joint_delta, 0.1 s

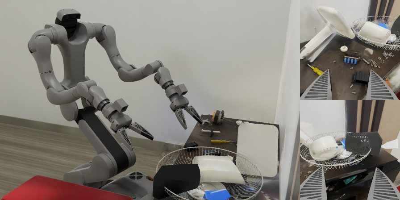R joints -68 0 0 -102 -1 -54 1, 516 -224 152, 90 0 -44, 1 -100 1, 119. L joints 57 6 8 -91 -2 63 -10, 520 154 114, 78 -18 -59, -24 -97 -2, 93. Base. Camera 1410 -1158 820, -63 70 -34, 74 67 0

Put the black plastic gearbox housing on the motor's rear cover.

L473513517536495505474501 B500500500
